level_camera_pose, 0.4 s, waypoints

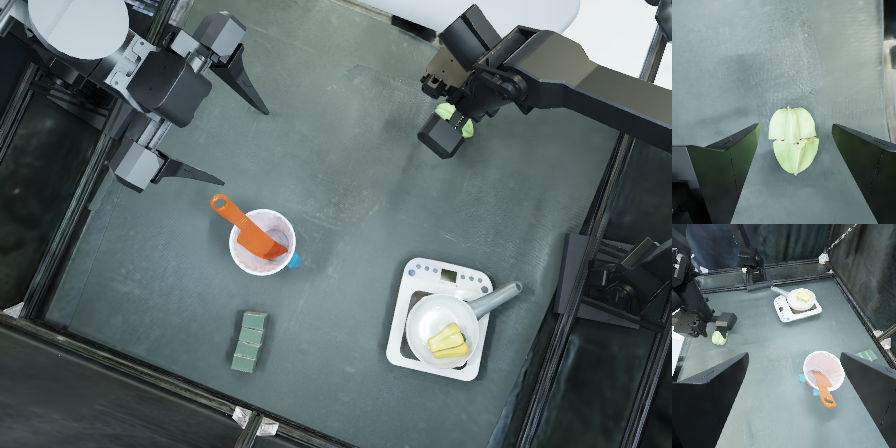R -105 463 125, 67 63 -40, -52 2 -85, 86. L 194 722 250, -16 98 13, 60 -1 80, 68. Camera 774, 0 100 8, 100 0 0
R474616281567563460448502415086 L549681312484598513560499580068

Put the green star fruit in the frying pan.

L549685313484598512560499580068
